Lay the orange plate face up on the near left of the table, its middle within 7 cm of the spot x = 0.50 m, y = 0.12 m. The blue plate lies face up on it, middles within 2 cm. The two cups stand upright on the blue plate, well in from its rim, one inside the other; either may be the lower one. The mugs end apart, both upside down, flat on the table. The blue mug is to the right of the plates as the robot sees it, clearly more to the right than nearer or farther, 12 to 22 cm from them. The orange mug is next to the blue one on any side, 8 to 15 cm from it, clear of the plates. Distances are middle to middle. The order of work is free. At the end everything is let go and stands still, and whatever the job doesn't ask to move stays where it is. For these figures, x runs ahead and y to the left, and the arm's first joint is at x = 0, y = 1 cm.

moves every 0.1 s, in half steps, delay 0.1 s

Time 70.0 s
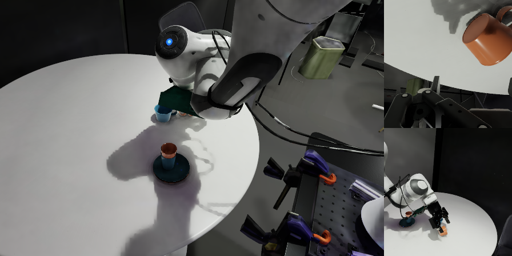C542 R521613421523576561406501535087e559492308

R493498484458462523500
R489496479459458521500
R487492477461458520500
R485490479465458518500
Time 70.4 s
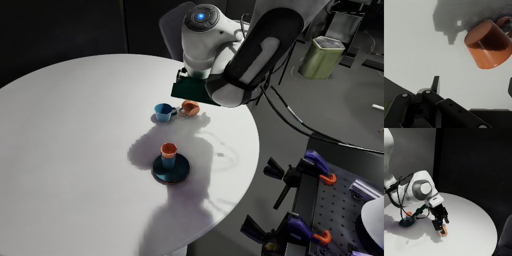C542 R520614420507587548402498518087e568482321

R485488479469458516500
R487492479471458514500
R489496479473460512500
R491498481475458511500
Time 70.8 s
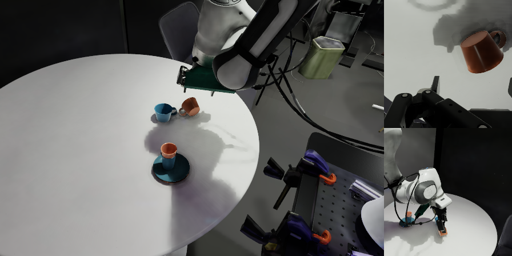C542 R519613418493594533400493498087e580475336

R493502482477458509500
R495504482478454507500
R497508480478452505500
R495508480480450505500
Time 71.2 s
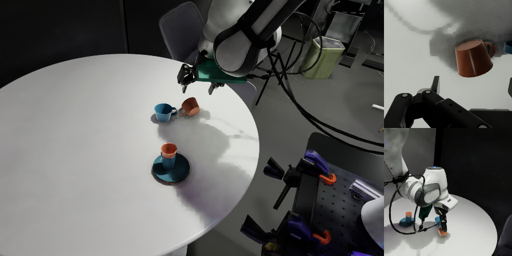C542 R517612416483597519404487477087e590473346

R491508483482448505500
R489516485486452505500
R487528489488456505500
R486548493490472503484
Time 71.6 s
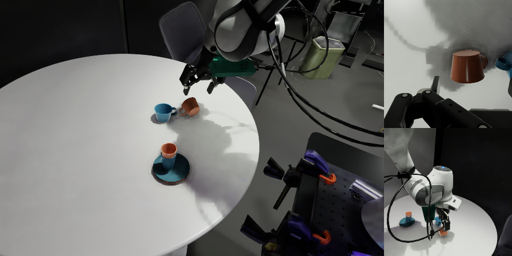C542 R517611413477597507413483453087e597473352

R486564497492484504484
R484568499494494504487
R484564501494498504500
R482554505
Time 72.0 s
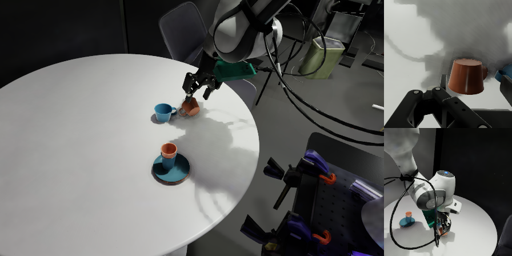C542 R517616412477597502419482445071e598475357

R483548509
R483542509
R485542509
R487540509
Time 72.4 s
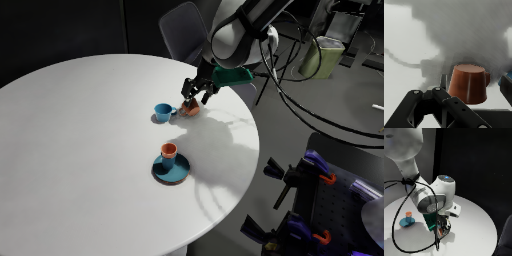C542 R517620412477597500419481445071e596478359

R487542509
R489536509
R489532509
R489526509
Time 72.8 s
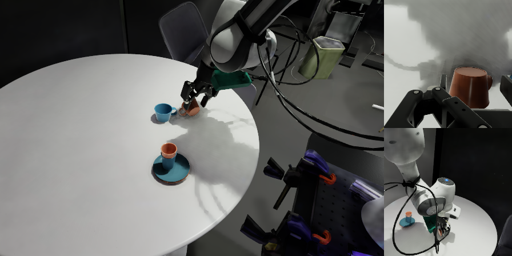C542 R516623411476597500419480445071e596480361

R491524509
R491522509
R491522509
R494522508
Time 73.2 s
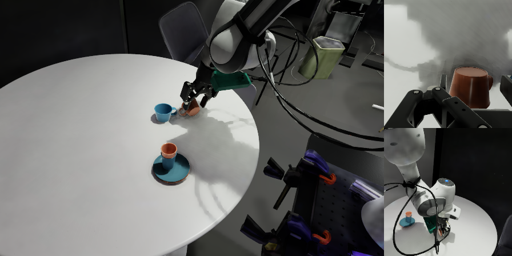C542 R516624412476597500419480445071e595480361

R496516506
R498510506
R500502504
hold
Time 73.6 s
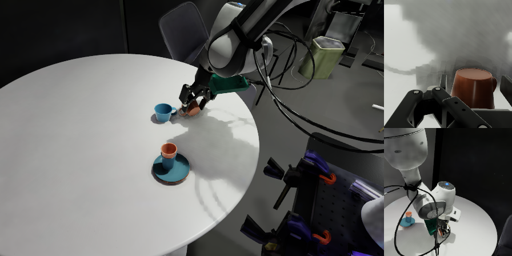C542 R515626413475597500419479446071e595483363

R500494500
R502496498
R502496496
R502496496
R502496496
R504496498
R504496498
R504496498
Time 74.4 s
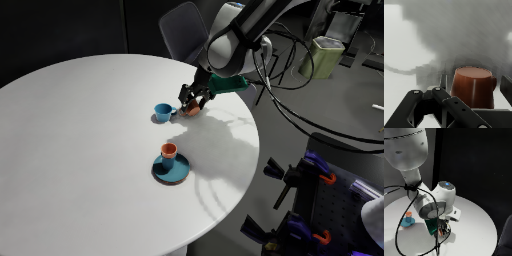C542 R515626413475597500419479445071e594483363

R504496498
R502496498
R504496496
R504498496
R504500494
R504500496
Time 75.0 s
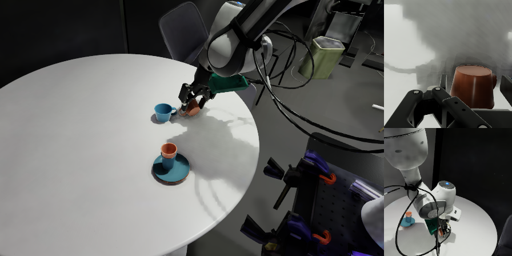C542 R515626413475597500419479446071e594483363

R502500496
hold
hold
hold
R502500500500500500470
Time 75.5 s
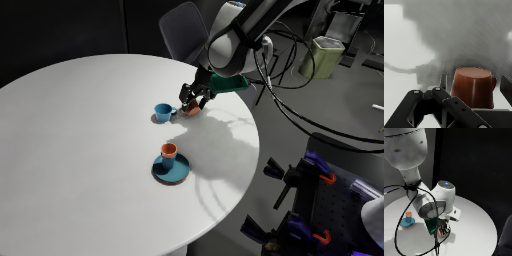C542 R515626413475597500419479446071e594482363

R500500500500500500470
R500500500500500500473
R500500500500500500484
R500484500500500500491
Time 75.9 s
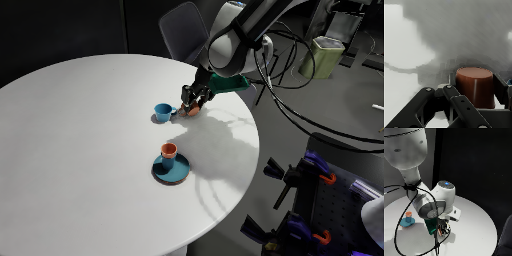C542 R515626413475597500419479446051e595482362

R500466500500500500491
R500446500500504500491
R502430498500510500490
R502444494498526500490
